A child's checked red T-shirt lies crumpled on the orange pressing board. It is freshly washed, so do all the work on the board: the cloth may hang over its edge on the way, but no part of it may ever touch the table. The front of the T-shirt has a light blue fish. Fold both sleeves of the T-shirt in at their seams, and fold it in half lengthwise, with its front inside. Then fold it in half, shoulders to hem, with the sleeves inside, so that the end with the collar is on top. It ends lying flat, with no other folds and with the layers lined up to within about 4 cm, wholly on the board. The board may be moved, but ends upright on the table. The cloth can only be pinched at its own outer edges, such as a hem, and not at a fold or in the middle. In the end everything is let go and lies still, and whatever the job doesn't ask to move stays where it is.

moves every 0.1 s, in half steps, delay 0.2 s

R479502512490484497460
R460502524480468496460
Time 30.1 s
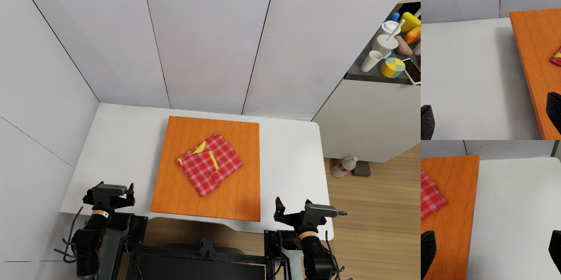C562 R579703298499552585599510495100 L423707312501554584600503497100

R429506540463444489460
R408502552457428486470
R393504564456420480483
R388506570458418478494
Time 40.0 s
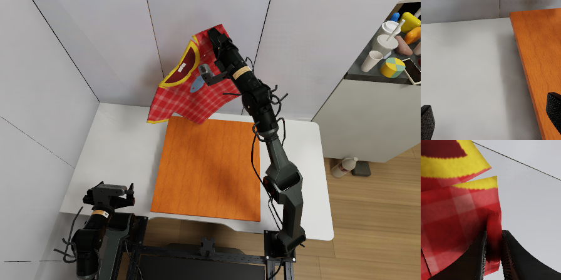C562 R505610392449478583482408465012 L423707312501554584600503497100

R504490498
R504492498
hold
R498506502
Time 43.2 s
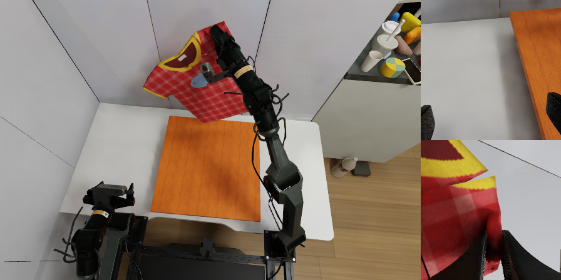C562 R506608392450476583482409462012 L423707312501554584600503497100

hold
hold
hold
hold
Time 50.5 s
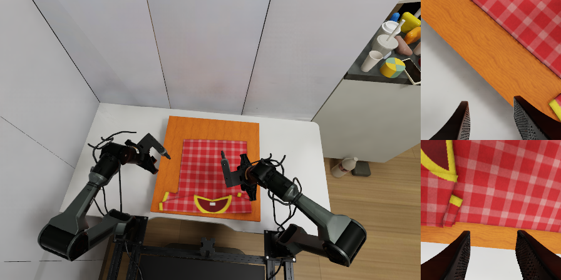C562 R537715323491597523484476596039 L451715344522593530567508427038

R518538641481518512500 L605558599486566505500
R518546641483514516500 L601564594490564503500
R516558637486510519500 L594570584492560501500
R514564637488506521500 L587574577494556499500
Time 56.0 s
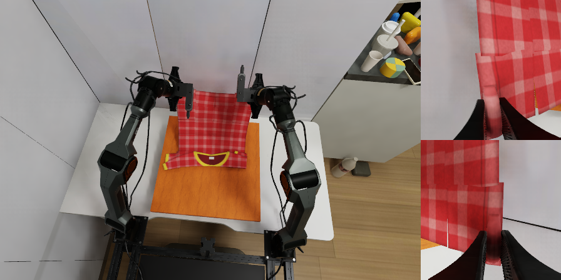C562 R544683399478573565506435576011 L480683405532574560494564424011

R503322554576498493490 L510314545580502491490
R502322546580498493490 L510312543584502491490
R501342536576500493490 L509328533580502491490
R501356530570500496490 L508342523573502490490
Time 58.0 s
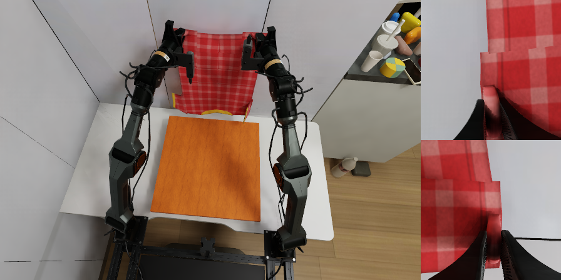C562 R544632417480506598500400506011 L483633422536505593498600495011

R498508502
R498506502
R500506502
hold
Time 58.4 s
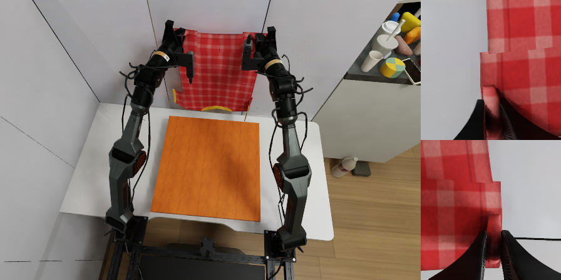C562 R544632417480506598500400506011 L483632422536505593498600495011

hold
hold
hold
hold
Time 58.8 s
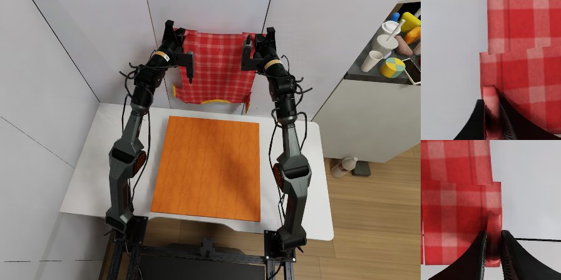C562 R544633417480507598500400507011 L483632422536505593499600495011

hold
R500514502496500500490 L500518502494498501490
R500534504490500501490 L500536504486498501490
R499558488476500502490 L499562488470498501490
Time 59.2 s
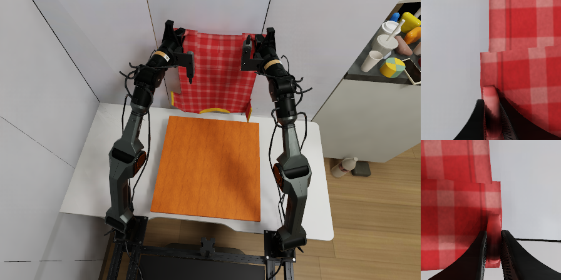C562 R544634417480508598500400508011 L483633422536506593499600495011

R497570470466500505490 L497580470458500504490
R494560412456500506490 L493576414448500505490
R488550365448500507490 L488562367444500505490
R484552335448500505490 L486560339448498505490
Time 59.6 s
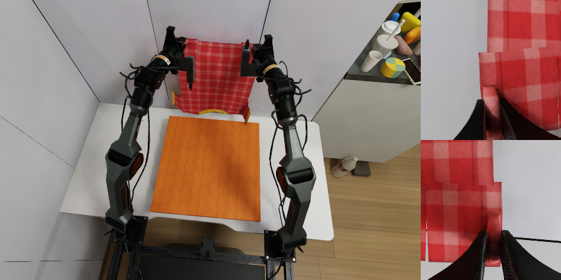C562 R544644414481522596500402522011 L483642419536521591498598478011

R485558331452500504490 L483562333452498504490
R488578336458500504490 L482580341460496505490
R490594344462502503490 L483596349462496505490
R491604350466502501490 L481608355468496505490
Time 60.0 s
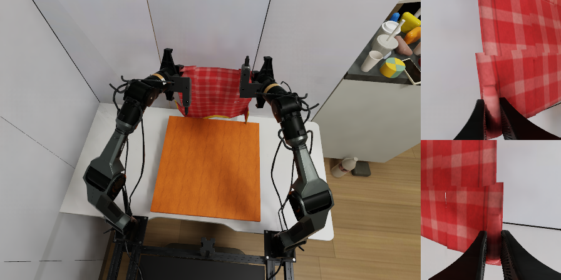C562 R542651388479545587503412547011 L482650392536546581496588452011

R491608356470502501490 L482612359470496505490
R492612362470502501490 L482618365470498505490
R492616366470502503490 L485620371472498504490
R493624372470502503490 L483628375470498505490
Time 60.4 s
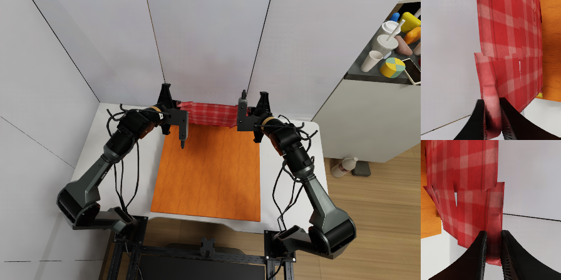C562 R540667362478560577504422562011 L479666367535561572495577437011

R495630376468502501490 L483634379470496505490
R496634382468502501490 L482638385468496507490
R496634386468504501490 L482642389470496507490
R496638388470504501490 L482644391472496506490
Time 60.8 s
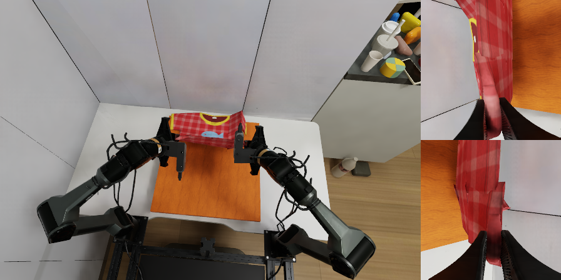C562 R538687340477572566505433574011 L478686345535572560494566425011

R496638390474502500490 L483646393474496506490
R495638392480502500490 L485642397480496504490
R493634396486502501490 L489640399486498501490
R491624402492502501490 L490630405492498501490
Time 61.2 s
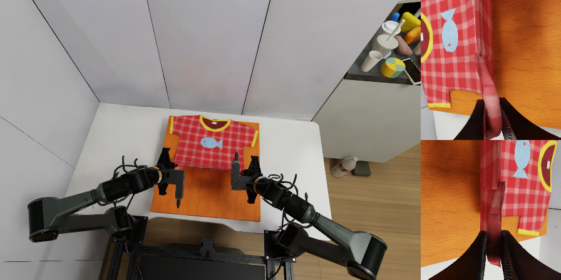C562 R538711320477582553506447585011 L475709325532582548493552415011

R492612408 L490620411
R492586426 L490592427502496500490
R493568440506504501490 L491574441506496499490
R496548458508504499490 L493552460510496501490
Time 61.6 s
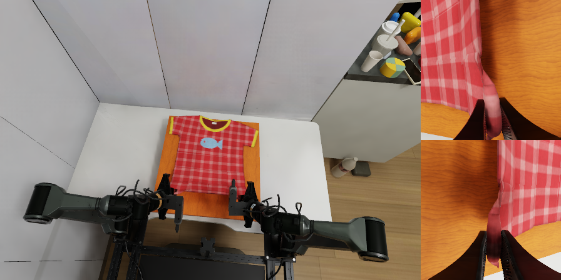C562 R537730303476584549506451587011 L474729309533584543493548412011

R499536470508504497490 L490540475510496503490
R505520488508504495490 L489526493510498505490
R508510499505502494490 L488516505509498507490
R510504505505502494490 L489510509509500507490
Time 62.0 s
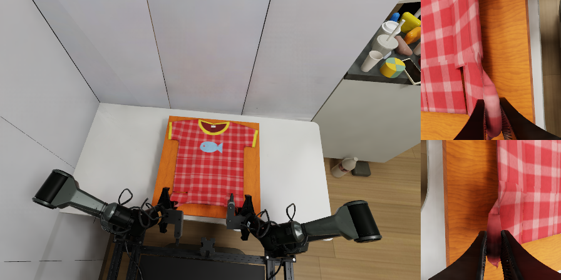C562 R534738295474583549508451587011 L474736300535583543495548412011

R511504507505500494490 L489510511509500507490
R511504507505502494490 L489510511509500507490
R511504507505502492490 L489510511509500507490
R509502507505500494490 L491506509507500507490
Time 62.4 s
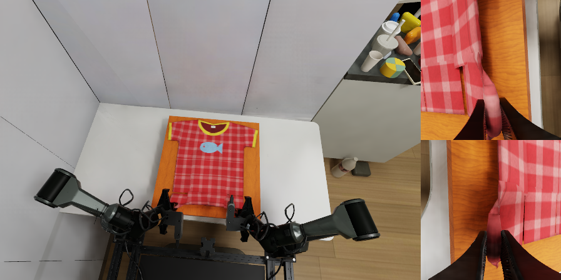C562 R534739295474583550509451587011 L474737299535583544496549413011

R505502506 L495504506
L496502504
hold
hold
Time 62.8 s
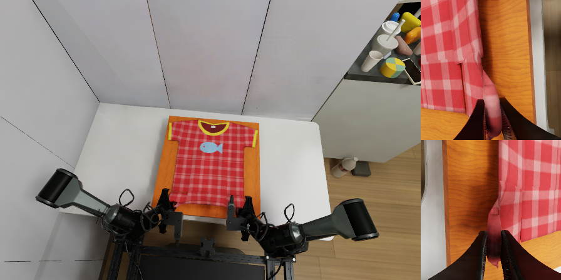C562 R535739295476582552508449585011 L473738300533582547494551414011

hold
R500500500500500500529 L500500502500500500529
R500500500500500500529 L500500500500500500529
R500500500500500500522 L500500500500500500522
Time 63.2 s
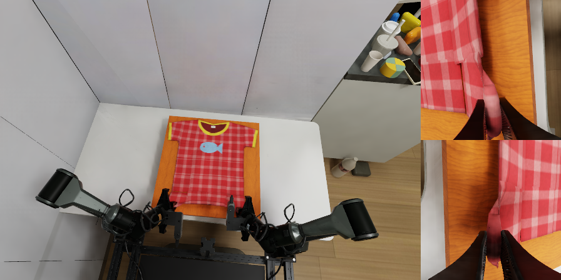C562 R535739295476582552507448585014 L473738300533582547494551414014

R500500500500500500505 L500500500500500500505
hold
hold
hold
